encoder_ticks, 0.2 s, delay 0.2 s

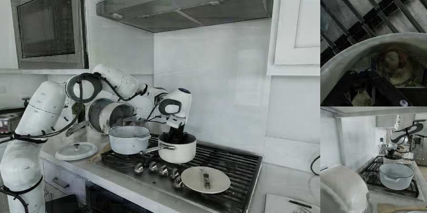R joints 0 27 -6 -88 20 114 92, 687 6 77, 1 29 -96, 96 -28 -7, 58. Camera 72 -816 489, 53 83 -17, 84 -54 0
2053,2356,1975,1041,2270,3342,3097,58

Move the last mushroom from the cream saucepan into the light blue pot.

2058,2353,1972,1036,2268,3345,3102,50
